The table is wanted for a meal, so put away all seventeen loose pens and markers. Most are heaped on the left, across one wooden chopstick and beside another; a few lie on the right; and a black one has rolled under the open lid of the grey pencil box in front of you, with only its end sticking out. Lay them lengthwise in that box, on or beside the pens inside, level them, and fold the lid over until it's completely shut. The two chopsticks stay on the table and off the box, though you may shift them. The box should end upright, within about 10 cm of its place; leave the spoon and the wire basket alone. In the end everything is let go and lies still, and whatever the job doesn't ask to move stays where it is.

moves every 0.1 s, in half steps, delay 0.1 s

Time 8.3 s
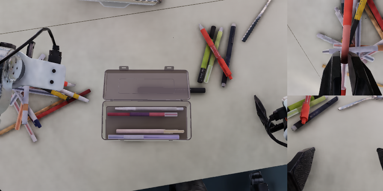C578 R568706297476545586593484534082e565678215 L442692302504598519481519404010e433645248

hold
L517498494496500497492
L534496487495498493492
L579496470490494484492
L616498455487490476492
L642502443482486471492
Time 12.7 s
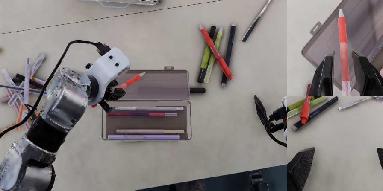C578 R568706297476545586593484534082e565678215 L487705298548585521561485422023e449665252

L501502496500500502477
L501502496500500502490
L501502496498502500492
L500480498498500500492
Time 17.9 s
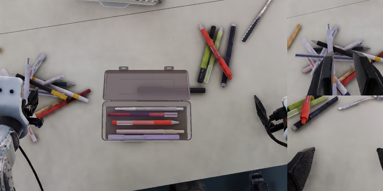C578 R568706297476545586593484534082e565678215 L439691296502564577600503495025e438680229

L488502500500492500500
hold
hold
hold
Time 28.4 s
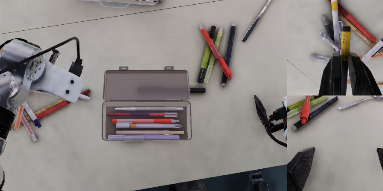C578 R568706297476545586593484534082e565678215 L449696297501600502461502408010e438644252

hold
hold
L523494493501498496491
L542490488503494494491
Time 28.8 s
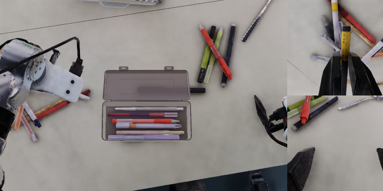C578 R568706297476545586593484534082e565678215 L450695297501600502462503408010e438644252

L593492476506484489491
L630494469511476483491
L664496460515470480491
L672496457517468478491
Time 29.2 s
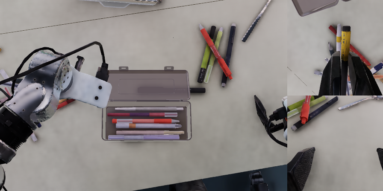C578 R568706297476545586593484534082e565678215 L471695292509599507473509404010e442645254

L670500457519466481491
L662504460521464483491
L628534469518468487491
L592558482516470490491
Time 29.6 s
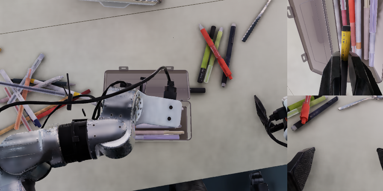C578 R568706297476545586593484534082e565678215 L500696283518597517487519403010e455650258

L544564501513480496491
L516556513510488498491
L500536514508496499514
L503522507506500501510
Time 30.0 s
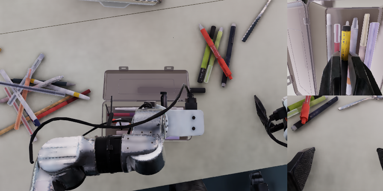C578 R568706297476545586593484534082e565678215 L508708282518596523500523403012e465661257

L503508505506502501507
L502504502
hold
L504502501
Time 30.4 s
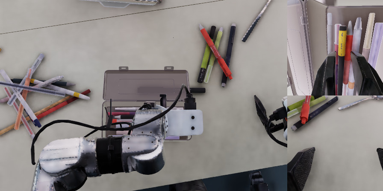C578 R568706297476545586593484534082e565678215 L508708282518595524500524403019e466662256

L504502501
hold
L500478500
L496454499
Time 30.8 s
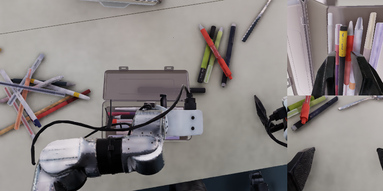C578 R568706297476545586593484534082e565678215 L508708282518595525499526403019e465661256

L469426505498500502500
L440414511493500503500
L396438519493502507505
L373468521491506507505
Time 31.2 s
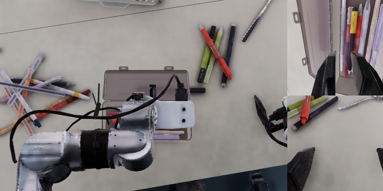C578 R568706297476545586593484534082e565678215 L497694286515595526499526404021e456652257

L354490526491508509500
L352496530492510511500
L347500533492510511500
L342502539494508511500
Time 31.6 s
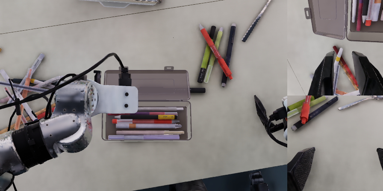C578 R568706297476545586593484534082e565678215 L469693292509597522494522403024e438645252

L350500540494508511500
L361498538497506510500
L397498529497504508500
L424498519
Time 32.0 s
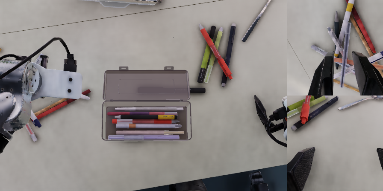C578 R568706297476545586593484534082e565678215 L445694298504598519489520403024e431643246

L460496508
L481496503
L494496501
L492496501
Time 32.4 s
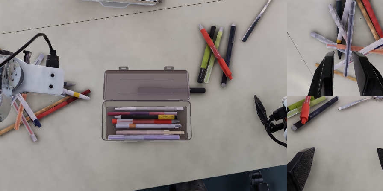C578 R568706297476545586593484534082e565678215 L441694299503598519487519403024e431643246

L494496501
L496496501
hold
hold
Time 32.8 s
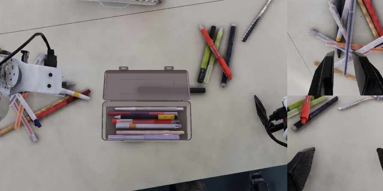C578 R568706297476545586593484534082e565678215 L440694299503598518488519402024e431643246

hold
hold
L498528500
L494558497500502500500
L494574497
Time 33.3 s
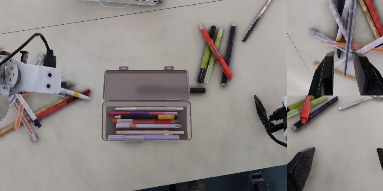C578 R568706297476545586593484534082e565678215 L439697299504598519489519402024e431645246

L496572499
L496548501
L496528499
L496512499
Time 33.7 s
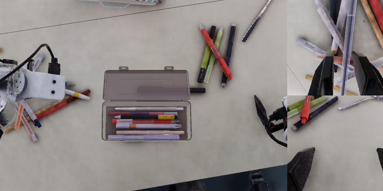C578 R568706297476545586593484534082e565678215 L439706299504598519489519402024e432650247

L498510498
L501506496500502502476
L501504496500502502476
L499504496500502502490
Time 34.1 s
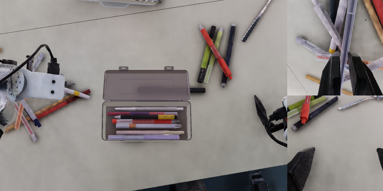C578 R568706297476545586593484534082e565678215 L439706299504598519489520403010e432650247

L499504496498502502491
L498482498498502502491
L498460498498500502491
L500442498
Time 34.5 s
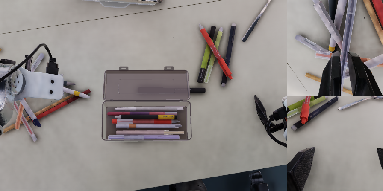C578 R568706297476545586593484534082e565678215 L438704299503598519489519402010e432649246

L505436497
L507458497
L507484497
L504500499
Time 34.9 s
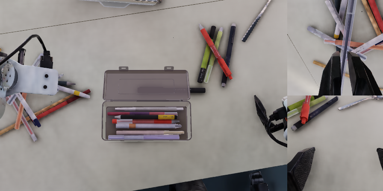C578 R568706297476545586593484534082e565678215 L438695299502598519489519402010e431644246

hold
hold
L521492495501500496491
L536484491501500492491
L580486480501496482491
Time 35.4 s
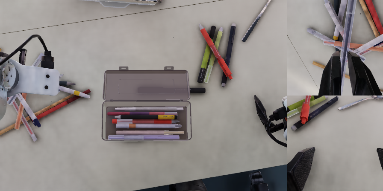C578 R568706297476545586593484534082e565678215 L441694298504598519489519402010e431644245

L612492470502492474491
L643496461503490466491
L656500457503488464491
L664498456506490462491
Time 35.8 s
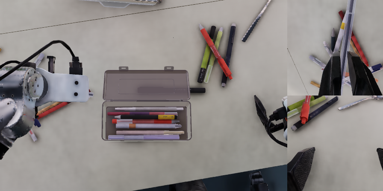C578 R568706297476545586593484534082e565678215 L463693293521596521497522402010e432646246

L662498456506488462491
L648508458507488467491
L635518464507488469491
L592542478507488479491
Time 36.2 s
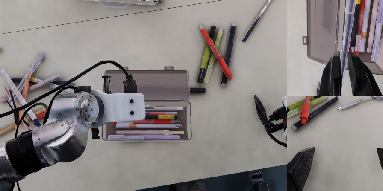C578 R568706297476545586593484534082e565678215 L489695285539589524506523403010e438654251

L558562489506490487491
L522564501507494495491
L509556507506498499491
L501536504506502501514
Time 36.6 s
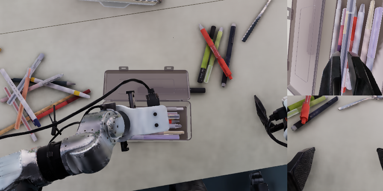C578 R568706297476545586593484534082e565678215 L499705282545585527513523404010e445665250

L504522501504502501510
L504510499502502500506
L502508500
L505504497
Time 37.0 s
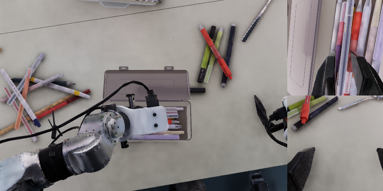C578 R568706297476545586593484534082e565678215 L499708283544585528513525404019e445667249

L505504497
L505504497
L505504497
L505502497
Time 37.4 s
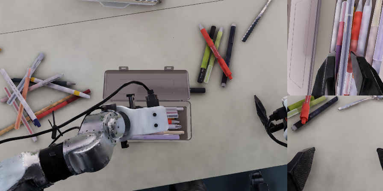C578 R568706297476545586593484534082e565678215 L499709283544585528513525404019e445667249

hold
hold
L498478500500502500500
L494458499500504502500
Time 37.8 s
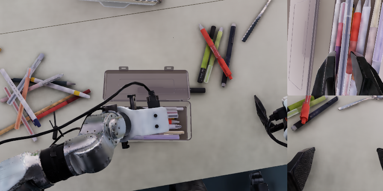C578 R568706297476545586593484534082e565678215 L500708283544585528512525404019e444665249

L457434502495520509500
L425422503490534515500
L378446502486556528505
L357478495482576536505
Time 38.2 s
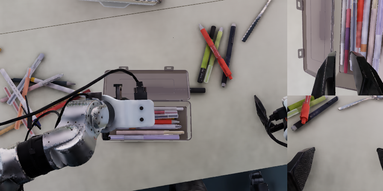C578 R568706297476545586593484534082e565678215 L488695284541590518492523403021e437654249

L330498502489586545500
L321502507495590548500
L323500509501588547500
L324498512508584544500
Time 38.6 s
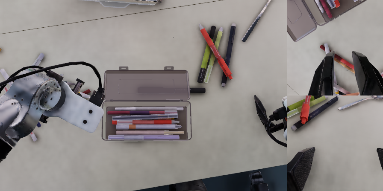C578 R568706297476545586593484534082e565678215 L462696285522598500446512417023e431646246

L365498510509564532500
L402498505507544523500
L451496503504520511500
L477494503502508502500
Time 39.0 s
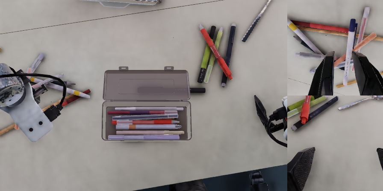C578 R568706297476545586593484534082e565678215 L440696287502600499417501445023e431644246

L493494503
L493494503
L497494504
L497494504
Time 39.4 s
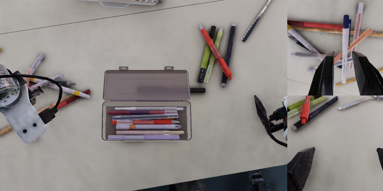C578 R568706297476545586593484534082e565678215 L439696287502600499416501446023e431644246

L497494504
L498496502
hold
hold
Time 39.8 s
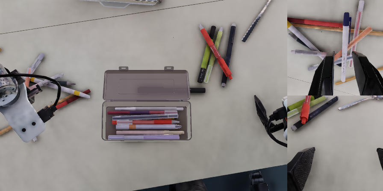C578 R568706297476545586593484534082e565678215 L439696287502600500417502445023e431644246

hold
L496524497500498500500
L492546497502496500500
L490560497
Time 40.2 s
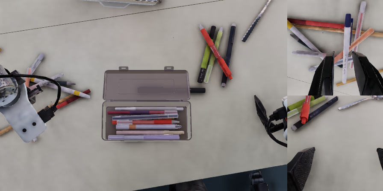C578 R568706297476545586593484534082e565678215 L439697287504600500417503444023e431645246

L494558497
L498540500
L496524499
L496512499
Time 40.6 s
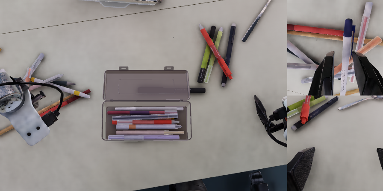C578 R568706297476545586593484534082e565678215 L438706287503600501418503444023e431648246

L496508497
L499506496498500502477
L499502496498500502477
L501502496498500502490
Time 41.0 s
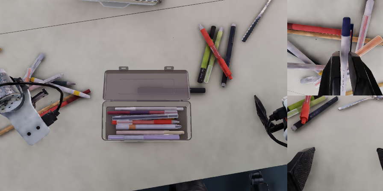C578 R568706297476545586593484534082e565678215 L438706287503600502418503443009e431648246

L500502498498500502492
L500480498498500500492
L502458498498500500492
L504440499
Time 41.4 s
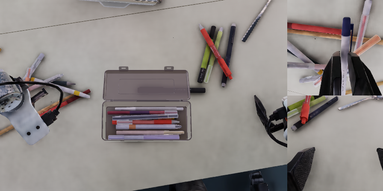C578 R568706297476545586593484534082e565678215 L437703287502600501419502442009e431647246

L506432499
L506454501
L506478501
L504496499
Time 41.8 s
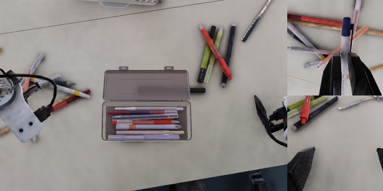C578 R568706297476545586593484534082e565678215 L437695287502600500419502442009e430644245

L506496501
L504496503
L504496503
L502498502
hold
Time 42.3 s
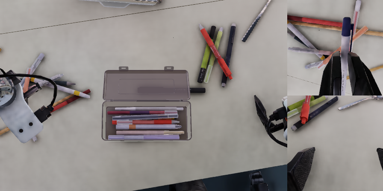C578 R568706297476545586593484534082e565678215 L437695287502600500418502442009e430643245

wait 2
L521494497500494502492
L539488494497486504492
L589488487495468505492
L626494483491452507492
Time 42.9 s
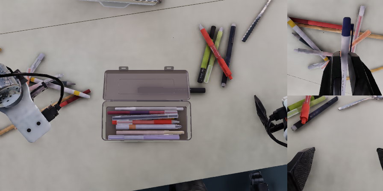C578 R568706297476545586593484534082e565678215 L442693286501600500421500438009e431643246

L662498474487436508492
L675502468482428509492e594486571
L677502466482422509492e627484572
L667506467480418511492
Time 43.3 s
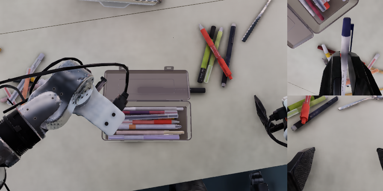C578 R568706297476545586593484534082e565678215 L478692282498600490448491415009e446643254

L652520470481420507492
L638526483485422506492
L598546495490438502492
L562566503494454501492
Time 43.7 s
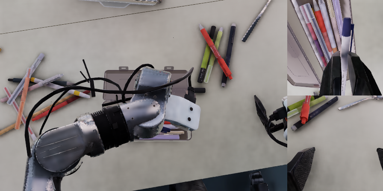C578 R568706297476545586593484534082e565678215 L506697275501597477483478404009e471645259

L518568513500472502492e547532483
L500558514501488504492e528522488
L488538510501496504514
L491526507502498502511
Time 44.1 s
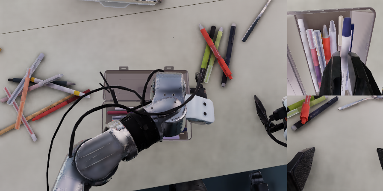C578 R568706297476545586593484534082e565678215 L510706276504597477495477403010e480650257

L491514505504500503508
L491510505
L491508503
L491506503
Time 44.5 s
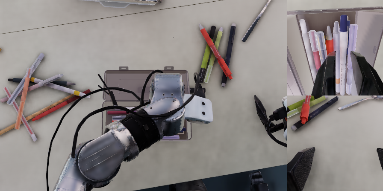C578 R568706297476545586593484534082e565678215 L510708277504597478495478403019e481651256

L491506503
L491506503
L491506503
L496502501
hold
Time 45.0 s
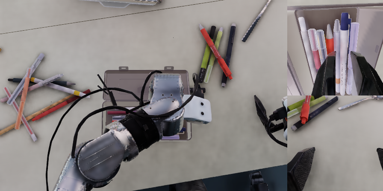C578 R568706297476545586593484534082e565678215 L509708277503597478496478403019e481651257

hold
L498480502500498500500
L493458503
L475434504501482492500
L459422502503470482500
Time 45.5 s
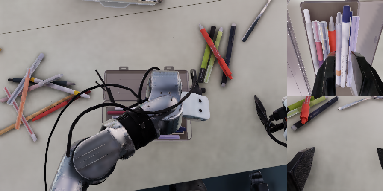C578 R568706297476545586593484534082e565678215 L506703278504598479499479402019e473649258

L429442503508446471506
L410466505516434462506
L387482511527420458500
L379478522537416457500
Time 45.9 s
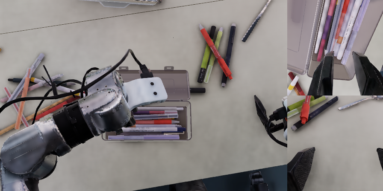C578 R568706297476545586593484534082e565678215 L485699280527596493539483409025e450651254

L371470535548412461500e377574392
L368464545556412464500
L365462548561412471500
L356460555566412480500
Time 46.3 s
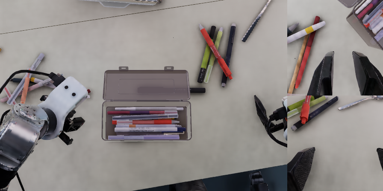C578 R568706297476545586593484534082e565678215 L463700282536588529576490436025e431664238

L362458554564420490500
L369462549557428499500
L404476536542450502500e506526448
L430494524530466505500e502514460
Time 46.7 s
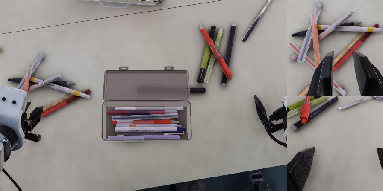C578 R568706297476545586593484534082e565678215 L439698289516570570598499479025e430675222

L466496513518484503500
L489492508510492500500
L497490504
L500494500
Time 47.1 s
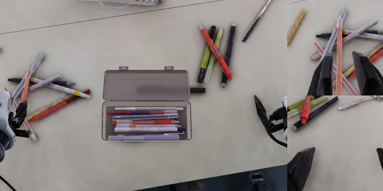C578 R568706297476545586593484534082e565678215 L434698291509565575599502486025e430676218

L500494500
L500494500
L502496500
hold
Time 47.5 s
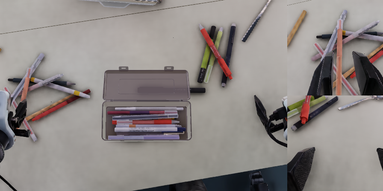C578 R568706297476545586593484534082e565678215 L434698291509565576599502487025e430677218

hold
hold
L498522500500504500500
L496546499500506500500
L496560499500506502500
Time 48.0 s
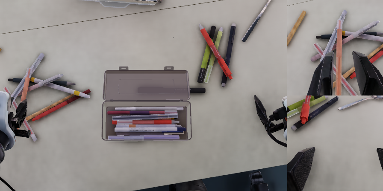C578 R568706297476545586593484534082e565678215 L434700291510564576599501486025e430677217

L495556503
L499536504
L498522502
L498512500
